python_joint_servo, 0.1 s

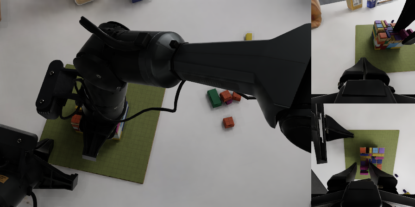R joints 64 119 -81 6 50 -19, 269 30 56, 4 15 -99, 88 -47 -3, 35. L joints -32 103 -15 1 -43 2, 271 132 13, 62 -40 -68, -54 -84 0, 0. Camera 8 -3 688, 39 -9 -92, -27 -96 -2
right.servo_j([1.112, 2.074, -1.411, 0.103, 0.866, -0.325])
right.gripper.move(0.035)
left.servo_j([-0.559, 1.802, -0.263, 0.018, -0.747, 0.027])
left.gripper.move(0.000)

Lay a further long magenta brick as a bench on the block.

right.servo_j([1.107, 2.059, -1.406, 0.095, 0.874, -0.319])
right.gripper.move(0.036)
left.servo_j([-0.559, 1.800, -0.267, 0.017, -0.710, 0.025])
